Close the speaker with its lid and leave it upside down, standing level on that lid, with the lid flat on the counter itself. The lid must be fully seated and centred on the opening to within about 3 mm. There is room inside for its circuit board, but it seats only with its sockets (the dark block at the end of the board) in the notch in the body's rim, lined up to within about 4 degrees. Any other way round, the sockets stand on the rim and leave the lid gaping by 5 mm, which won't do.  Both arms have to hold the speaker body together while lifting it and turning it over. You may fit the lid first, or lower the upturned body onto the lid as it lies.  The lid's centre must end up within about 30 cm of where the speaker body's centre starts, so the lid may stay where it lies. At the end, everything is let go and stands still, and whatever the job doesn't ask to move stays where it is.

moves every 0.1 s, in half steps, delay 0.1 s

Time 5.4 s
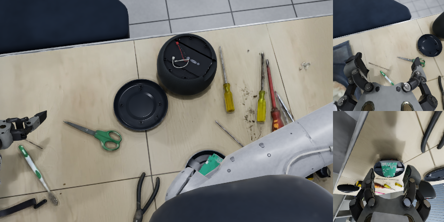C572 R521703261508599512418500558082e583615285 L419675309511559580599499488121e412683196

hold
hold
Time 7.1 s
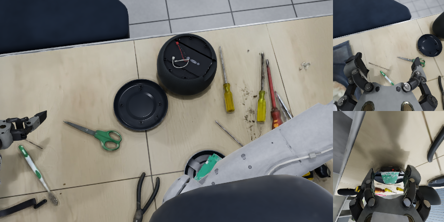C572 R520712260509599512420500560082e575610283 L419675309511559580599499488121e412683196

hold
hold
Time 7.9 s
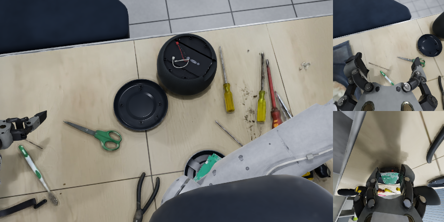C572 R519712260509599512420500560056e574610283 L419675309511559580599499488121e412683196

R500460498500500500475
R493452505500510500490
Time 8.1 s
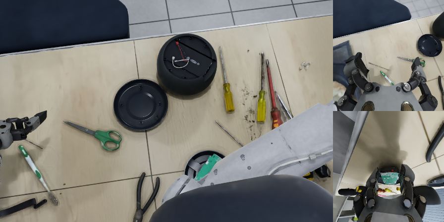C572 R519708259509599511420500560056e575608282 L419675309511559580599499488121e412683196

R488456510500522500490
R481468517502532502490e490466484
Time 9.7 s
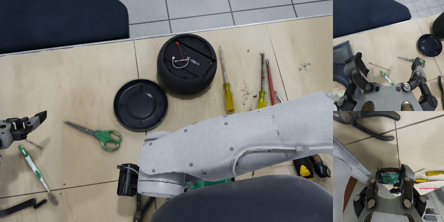C572 R508700268515599498515500599056e569601278 L419675309511559580599499488121e412683196

R499500522500538500490
R500498524500540500490
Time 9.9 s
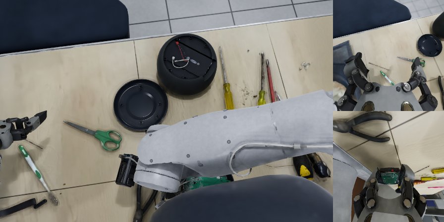C572 R508699271514599496532499595056e569601279 L419675309511559580599499488121e412683196

R501500522500540502490
R503502523500540502490
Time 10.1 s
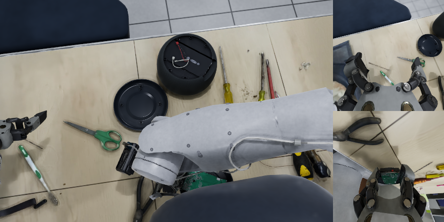C572 R508699273513599495542499591056e570602279 L419675309511559580599499488121e412683196

R505500523500540500490
R506500525500540500490
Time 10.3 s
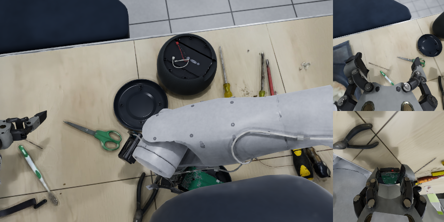C572 R508699275513599493555499584056e572602280 L419675309511559580599499488121e412683196

R506500527500540500490
R510502530498540502490
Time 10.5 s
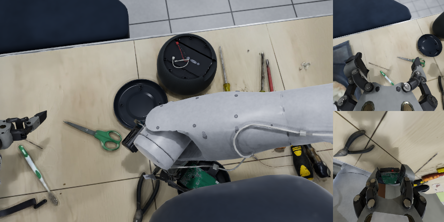C572 R509699278512599491566499575056e574603280 L419675309511559580599499488121e412683196

R510500530498540502490
R512500530500540500490
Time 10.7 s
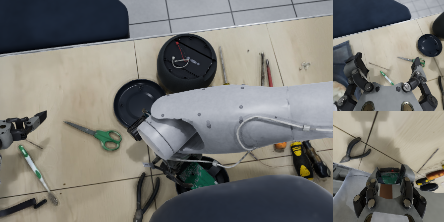C572 R510699282510599489578499562056e576605281 L419675309511559580599499488121e412683196

R512500530500538500490
R513502530500540502490
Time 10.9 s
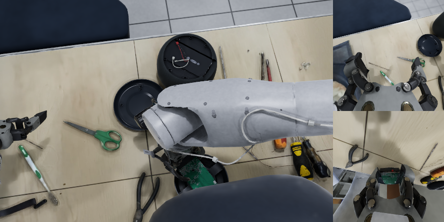C572 R511699285508599488586499551056e579606282 L419675309511559580599499488121e412683196

R513502530500540502490e520498499
R514500528498540502490e517492497
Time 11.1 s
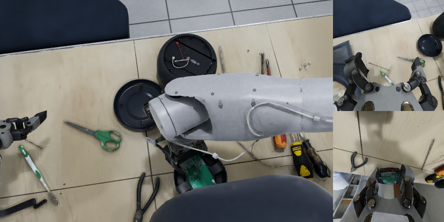C572 R512700288506599486593500538056e581606282 L419675309511559580599499488121e412683196

R519498533500540498490
R519500531500540500490
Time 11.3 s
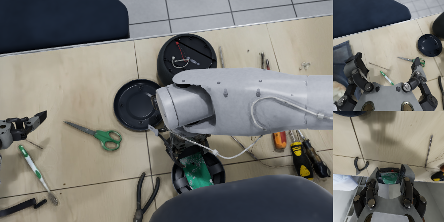C572 R514699291504599486597499524056e583606282 L419675309511559580599499488121e412683196

R516502525500540502490
R520500527502540500490e499458482
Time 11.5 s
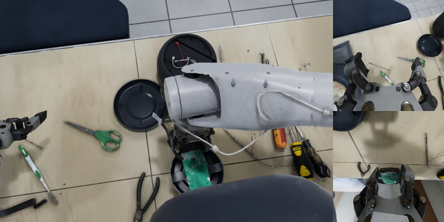C572 R515700293501599485600500509056e583603280 L419675309511559580599499488121e412683196

R524498530502538498490
R525500524502538498490
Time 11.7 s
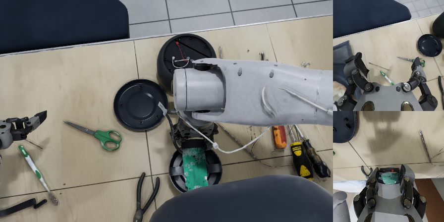C572 R517700296500599485600500499056e584601279 L419675309511559580599499488121e412683196

R521502519500540500490e502472484
R524504514500538498490e502474484
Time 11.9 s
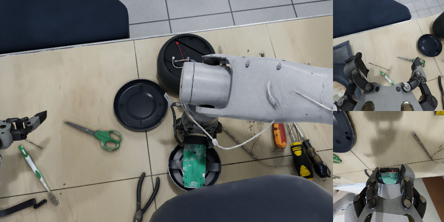C572 R520700298497599485598500480056e584598278 L419675309511559580599499488121e412683196

R524506514502538498490
R523510506502538498490
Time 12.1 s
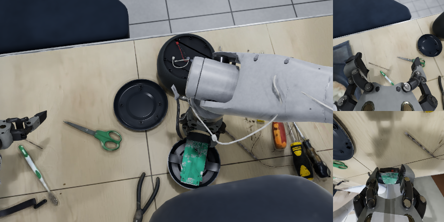C572 R521701299496599486596500470056e585597277 L419675309511559580599499488121e412683196

R524512502500538500490e493468481
R521520495500536500490e479462477
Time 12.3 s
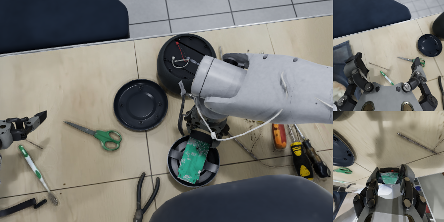C572 R523702299493599486589500454056e584593275 L419675309511559580599499488121e412683196

R525524498503532496490
R517516495500518498490
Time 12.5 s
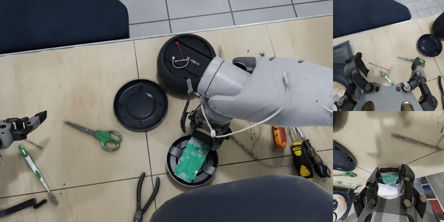C572 R526705299493599488584500445056e583592274 L419675309511559580599499488121e412683196

R507516497
R498518500e470492495
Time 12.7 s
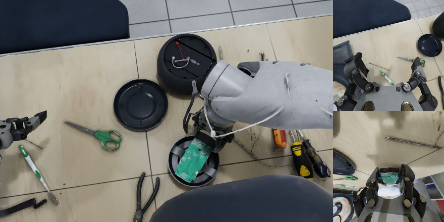C572 R526706298492599488583500444056e582591273 L419675309511559580599499488121e412683196

R500520498e464492494
R504516501
